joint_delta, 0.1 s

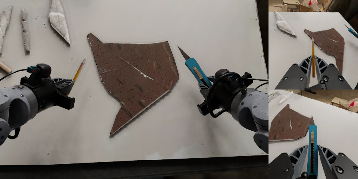R joints 100 16 -150 -118 62 19 -15, 318 -186 55, 49 34 -80, 55 -83 -1, 25. L joints 55 -16 -5 -118 -84 12 16, 311 149 61, 43 -44 -79, -40 -88 27, 7. Camera 152 -2 854, 18 -1 -98, 0 -100 1

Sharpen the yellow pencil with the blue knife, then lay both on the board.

R503502502509511515498475 L509492507487516490549493
